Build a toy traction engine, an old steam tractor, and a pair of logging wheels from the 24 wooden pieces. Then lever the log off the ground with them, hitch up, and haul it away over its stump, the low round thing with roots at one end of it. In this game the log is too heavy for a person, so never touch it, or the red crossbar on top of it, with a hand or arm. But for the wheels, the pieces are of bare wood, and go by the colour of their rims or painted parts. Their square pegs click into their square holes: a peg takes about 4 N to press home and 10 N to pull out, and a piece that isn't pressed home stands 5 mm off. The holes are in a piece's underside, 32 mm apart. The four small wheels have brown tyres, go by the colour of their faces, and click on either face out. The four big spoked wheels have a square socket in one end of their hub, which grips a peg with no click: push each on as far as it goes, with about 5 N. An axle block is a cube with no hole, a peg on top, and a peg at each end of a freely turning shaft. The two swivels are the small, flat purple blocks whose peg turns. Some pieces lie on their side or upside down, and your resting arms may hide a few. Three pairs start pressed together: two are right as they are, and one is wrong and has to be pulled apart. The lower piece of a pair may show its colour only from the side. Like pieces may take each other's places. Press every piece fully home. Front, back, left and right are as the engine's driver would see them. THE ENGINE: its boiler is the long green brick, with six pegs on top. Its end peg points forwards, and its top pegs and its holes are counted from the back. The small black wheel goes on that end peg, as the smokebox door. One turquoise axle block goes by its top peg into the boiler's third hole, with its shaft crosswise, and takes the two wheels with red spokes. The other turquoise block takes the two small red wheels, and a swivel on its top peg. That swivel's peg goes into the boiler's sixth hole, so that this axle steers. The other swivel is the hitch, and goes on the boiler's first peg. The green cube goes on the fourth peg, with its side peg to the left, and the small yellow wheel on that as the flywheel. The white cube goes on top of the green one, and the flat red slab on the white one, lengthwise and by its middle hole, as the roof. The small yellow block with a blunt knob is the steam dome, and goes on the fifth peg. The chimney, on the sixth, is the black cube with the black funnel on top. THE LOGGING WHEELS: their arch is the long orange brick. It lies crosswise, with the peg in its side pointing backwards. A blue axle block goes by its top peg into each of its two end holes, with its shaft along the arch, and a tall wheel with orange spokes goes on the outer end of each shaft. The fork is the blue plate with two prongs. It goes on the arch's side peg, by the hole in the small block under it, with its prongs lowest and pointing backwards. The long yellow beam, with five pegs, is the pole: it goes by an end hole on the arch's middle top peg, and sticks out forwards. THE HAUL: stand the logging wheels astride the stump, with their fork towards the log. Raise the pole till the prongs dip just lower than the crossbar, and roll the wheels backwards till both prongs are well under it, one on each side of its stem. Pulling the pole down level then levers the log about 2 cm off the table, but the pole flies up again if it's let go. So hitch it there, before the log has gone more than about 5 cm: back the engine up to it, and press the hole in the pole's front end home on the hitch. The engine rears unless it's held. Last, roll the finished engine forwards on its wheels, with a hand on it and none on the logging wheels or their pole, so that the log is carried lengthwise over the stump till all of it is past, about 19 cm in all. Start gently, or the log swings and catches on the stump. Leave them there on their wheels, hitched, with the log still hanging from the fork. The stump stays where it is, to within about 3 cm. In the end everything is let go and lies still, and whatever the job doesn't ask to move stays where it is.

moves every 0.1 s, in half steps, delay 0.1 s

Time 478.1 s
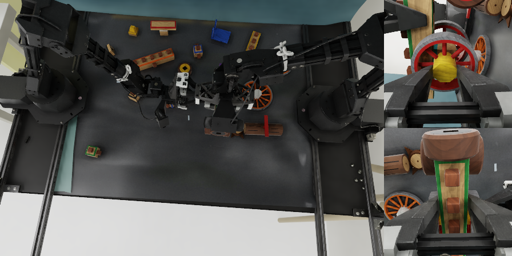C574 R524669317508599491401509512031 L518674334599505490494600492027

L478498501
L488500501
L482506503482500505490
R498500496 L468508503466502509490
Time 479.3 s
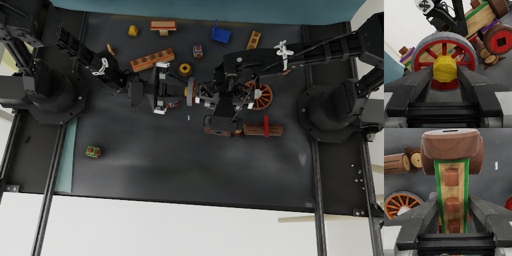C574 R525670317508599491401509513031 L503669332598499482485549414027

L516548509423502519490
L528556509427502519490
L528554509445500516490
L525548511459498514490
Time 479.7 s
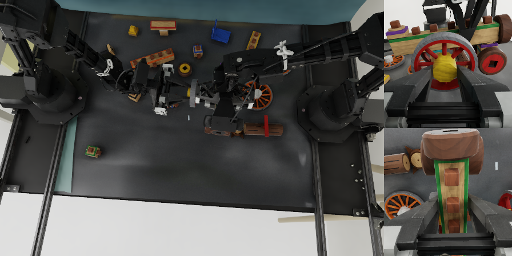C574 R525670317508599491401509513031 L506674329598498481481503402027

L515540511478498511490
L506534510492498508490
L503530512500496508490
L503530512500496508490
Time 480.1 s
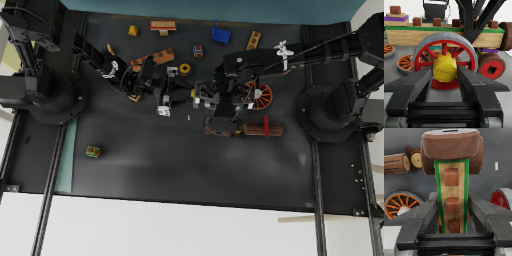C574 R525670317508599491401509513031 L507675328598497480480493402027

L503530512500496508490
L502530510502498508490
L502524510502498506490
L500514508
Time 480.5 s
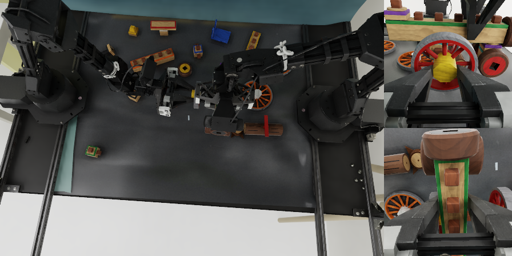C574 R525670317508599491401509513031 L507678330598499481481493402027

L500508504
L500504500
hold
hold
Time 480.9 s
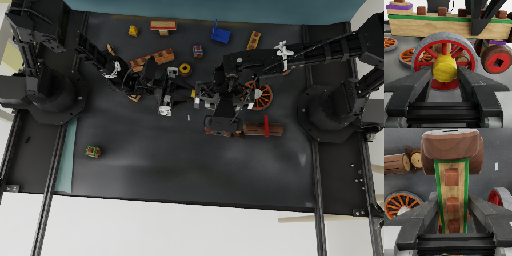C574 R525670317508599491401509513031 L507679330598500482482493402027

hold
L518502501508496502490
L536500504516490501490
L538500500512492501490
L530500489
L521500485
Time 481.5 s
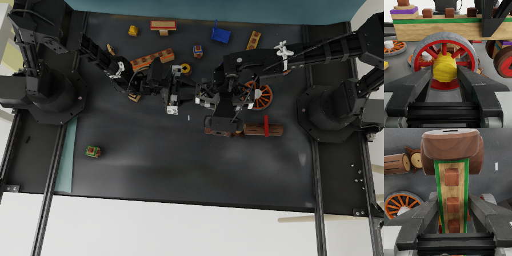C574 R525670317508599491401509513031 L513679333599502487487500401027

L519498485
L511496485
L505498488
L501498486
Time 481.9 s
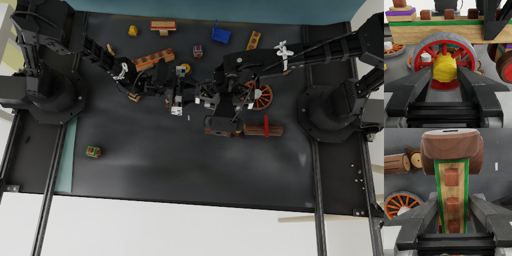C574 R525670317508599491401509513031 L515679332599502487487500401027

L501496488
L501498488
L501496488
L501498488
L500498494
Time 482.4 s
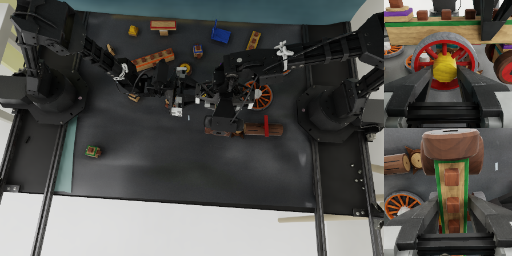C574 R525670317508599491401509513031 L515679331599502486486500401027

hold
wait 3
L500500496
L502500498
L504500500
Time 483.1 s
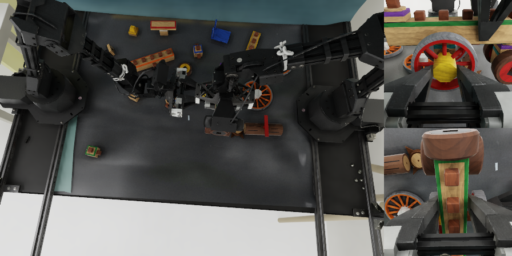C574 R525670317508599491401509513031 L515679330599502486486500401027

L506498500
L504500500
L504504500
L504504502
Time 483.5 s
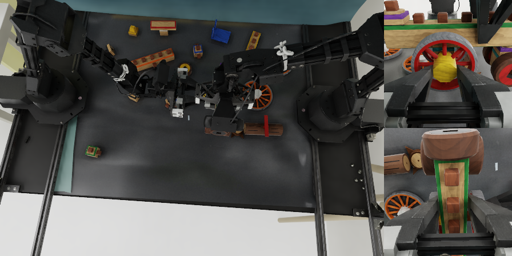C574 R525670317508599491401509513031 L516679330599502486486500401027

L504504502
L506504502
L508502500
L510500500
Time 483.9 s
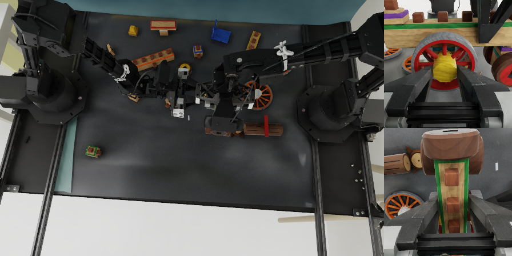C574 R525670317508599491401510513031 L517679330599502486486500401027

L508500500
L504500498
hold
hold
